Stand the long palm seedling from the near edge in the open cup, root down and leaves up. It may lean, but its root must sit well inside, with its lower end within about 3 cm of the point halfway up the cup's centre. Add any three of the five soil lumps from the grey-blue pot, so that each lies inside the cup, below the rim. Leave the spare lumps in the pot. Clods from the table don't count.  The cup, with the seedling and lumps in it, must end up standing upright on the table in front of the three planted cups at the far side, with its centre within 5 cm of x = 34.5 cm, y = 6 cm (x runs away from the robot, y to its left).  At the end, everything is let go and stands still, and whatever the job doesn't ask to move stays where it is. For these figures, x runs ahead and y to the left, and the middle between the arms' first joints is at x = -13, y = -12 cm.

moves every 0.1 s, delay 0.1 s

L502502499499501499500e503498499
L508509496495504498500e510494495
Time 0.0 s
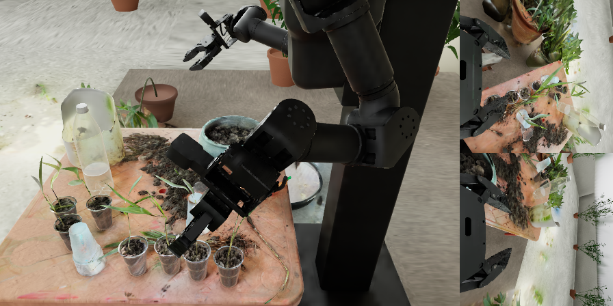C534 R451647612423557471465501594095e565604573 L473648390447582523541501591095e575601424

L517517493491509496500e519487489
L527525493488513494500e527480484
L534530493486517494500e533473480
L541534498487521493500e535466477
L548535504489523493500e534460475
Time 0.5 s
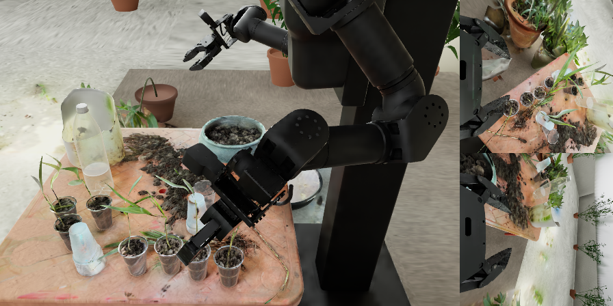C534 R451647612423557471465501594095e565604573 L483658387456588516560516578095e586592418

L552533512492524494500e532455474
L557530519496524494500e527453475
L560526525499523494500e522452476
L561520528502520495500e516454478
L558514530505517496500e511458481
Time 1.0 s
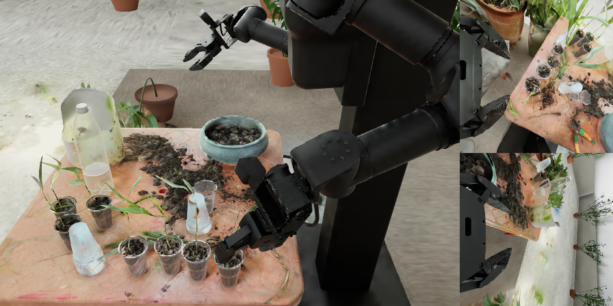C534 R451647612423557471465501594095e565604573 L506671395469592523587519545095e599571406

L552509527506514496500e507465484
L541504521505510497500e504473488
L526502513503505498500e502483493
L513501506501502498500e501493497
L504501502
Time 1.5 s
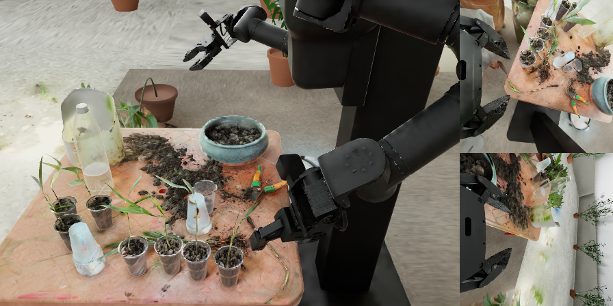C534 R451647612423557471465501594095e565604573 L525674405477591534595513530095e602558400

hold
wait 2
L502508507502498500500e500505503
L506526524505494498500e500519511
L510546546508489496500e499533521
L509554566511488496500e496541526
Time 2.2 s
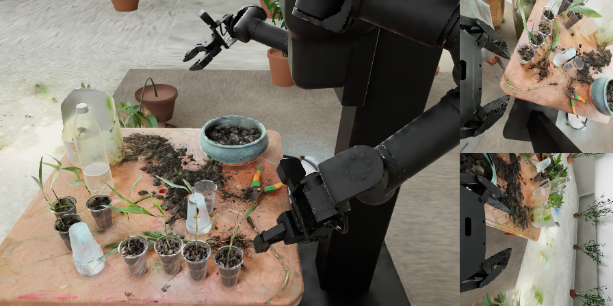C534 R451647612423557471465501594095e565604573 L527681411477590537593509535095e602561402

L506548571511491496500e493539525
L501532553508495497500e493528518
L498513525503498499500e496513508
L498503505
hold
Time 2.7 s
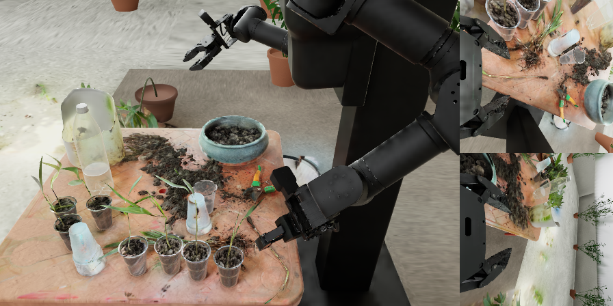C534 R451647612423557471465501594095e565604573 L529698434478587544589500546095e600575410

hold
hold
L499506502501500500460
L499511504501500500460
L498514503500500500460
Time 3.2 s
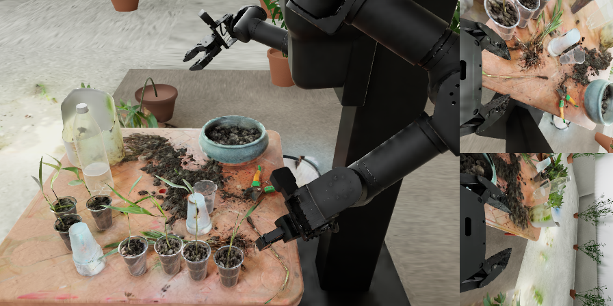C534 R451647612423557471465501594095e565604573 L529699435477586545589499546083e599576410

L498511502500500500473
L498510502500500500488
L499510502500500500495
L499510503
L499509502
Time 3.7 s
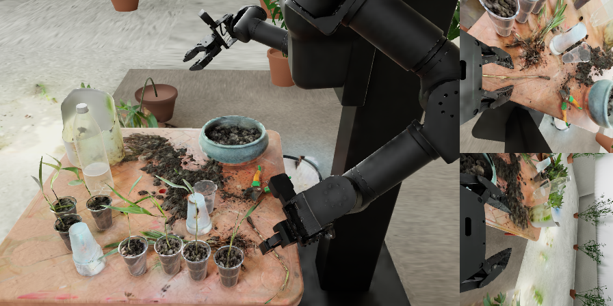C534 R451647612423557471465501594095e565604573 L529704436478586545589499546049e596579411

L499507501
L499506501
L500504501500500500460
L500501501500500500460
L500500500500500500461
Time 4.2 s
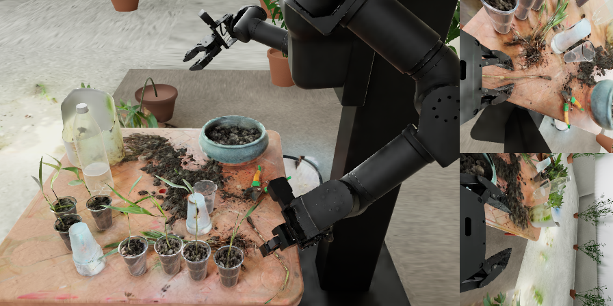C534 R451647612423557471465501594095e565604573 L528707436478586545589499546030e595581411

L500500500500500500480
L500500500500500500493
hold
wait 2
L500496500
L500491500
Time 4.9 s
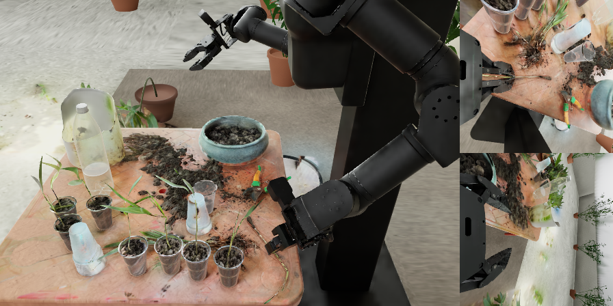C534 R451647612423557471465501594095e565604573 L528707436478586545589499546003e595581411

L500487499
L500486499
L500485499
L500490499
L500496498
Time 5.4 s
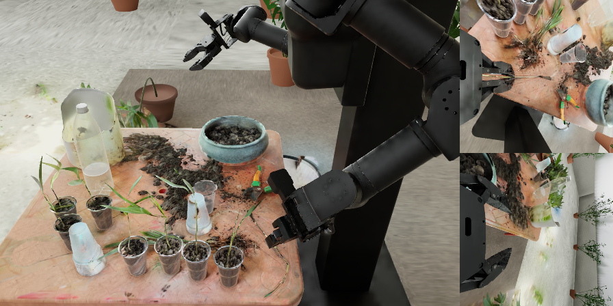C534 R451647612423557471465501594095e565604573 L528701437478586545589499545003e598578411

hold
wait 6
L500499503498501501498e502498500
L499497510494504504498e505494500
L496492522491507508498e508490500
L491482532489509513498e510485500
